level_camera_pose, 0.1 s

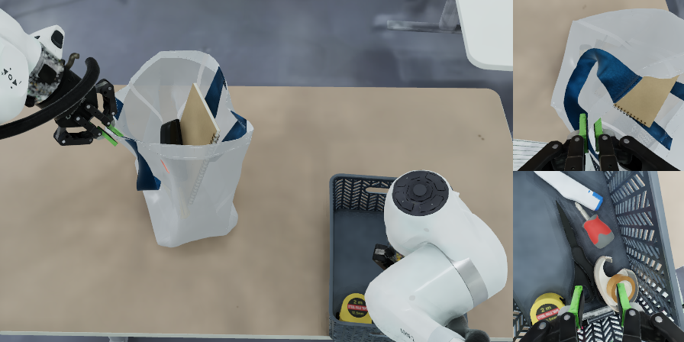R 277 947 424, 23 96 13, 93 -17 -33, 36. L -254 817 633, 43 90 9, 65 -38 65, 7. Camera 1045, 0 83 56, 100 0 0
R569737356523596513593483467036 L436704408543590509565462565007

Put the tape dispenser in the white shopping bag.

R569739356522597512593483467024 L436704408543590509565462566000
